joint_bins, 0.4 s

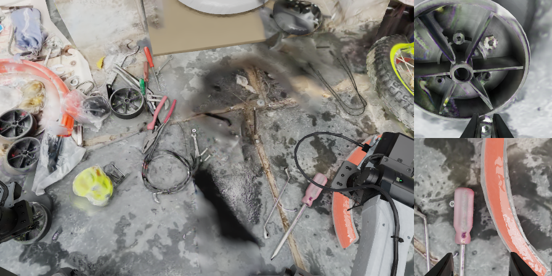R joints -29 72 64 -63 1 3, 233 -386 172, 29 -18 -94, -54 -84 0, 42. L joints 47 85 52 -60 2 21, 155 408 68, -1 -6 -100, 43 -90 5, 11. Camera 51 -50 859, 40 0 -91, -1 -100 0

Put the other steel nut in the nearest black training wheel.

128 128 128 128 128 128 111 135 129 126 130 127 133 0
